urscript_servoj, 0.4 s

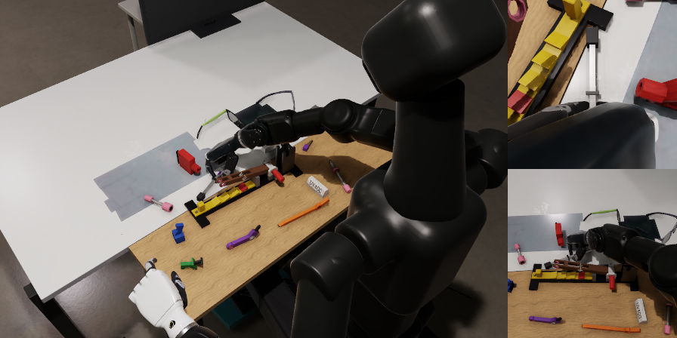R joints -81 2 112 64 43 6 11, 546 98 2, -24 45 -86, 90 44 -2, 7, tips -30 92 168, -32 127 174, -33 99 117, -52 101 114, -69 103 109. L joints 30 34 33 -37 12 4 -8, 276 395 164, 78 -40 -49, 63 45 63, 40, tips -7 82 174, -7 141 185, 6 98 122, 25 101 123, 44 103 122. Camera -267 552 1054, 55 -39 -74, -58 -81 0
servoj([-1.4105, 0.0313, 1.9492, 1.1140, 0.7535, 0.1067, 0.2004]) # right
rq_move(237) # right
set_thumb([-0.030, 0.092, 0.168]) # right
set_index([-0.032, 0.127, 0.174]) # right
set_middle([-0.033, 0.099, 0.117]) # right
set_ring([-0.052, 0.101, 0.114]) # right
set_little([-0.069, 0.103, 0.109]) # right
servoj([0.5317, 0.5966, 0.5733, -0.6384, 0.2164, 0.0698, -0.1436]) # left
rq_move(150) # left
set_thumb([-0.007, 0.082, 0.174]) # left
set_index([-0.007, 0.141, 0.185]) # left
set_middle([0.006, 0.098, 0.122]) # left
set_ring([0.025, 0.101, 0.123]) # left
set_little([0.044, 0.103, 0.122]) # left

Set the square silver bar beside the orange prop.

servoj([-1.5158, -0.0483, 1.9246, 0.9421, 0.7778, 0.1894, 0.1946]) # right
rq_move(255) # right
rq_move(139) # left
